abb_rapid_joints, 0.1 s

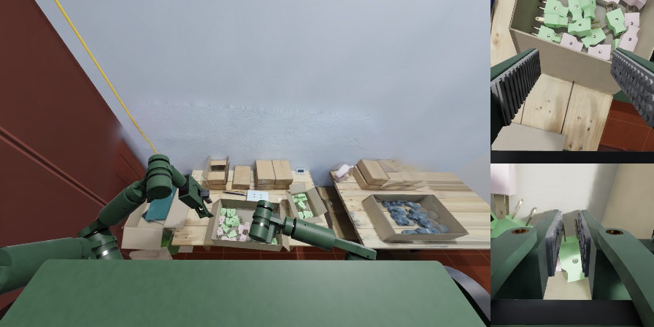R joints 126 -105 17 67 26 -102 -115, 363 -136 28, 2 -19 -98, 12 -97 20, 14. L joints -114 -86 145 -115 -29 108 9, 429 158 188, 6 -25 -97, -97 -23 0, 61. Torso joints 100. Base. Camera 114 -1 850, 66 0 -75, 0 -100 0
T_ROB_R: MoveAbsJ [126.2,-104.8,16.6,67.1,25.8,-102.2,-115.3], vmax, fine, tool0;
T_ROB_R: g_MoveTo 14.1;
T_ROB_L: MoveAbsJ [-113.8,-86.0,145.1,-114.5,-28.6,107.9,8.6], vmax, fine, tool0;
T_ROB_L: g_MoveTo 60.8;
Set_torso [99.7];
Set_base [0.0,0.0,0.0];

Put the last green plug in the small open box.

T_ROB_R: MoveAbsJ [127.6,-105.6,18.0,69.3,26.5,-106.0,-115.0], vmax, fine, tool0;
T_ROB_R: g_MoveTo 6.3;
T_ROB_L: g_MoveTo 60.5;
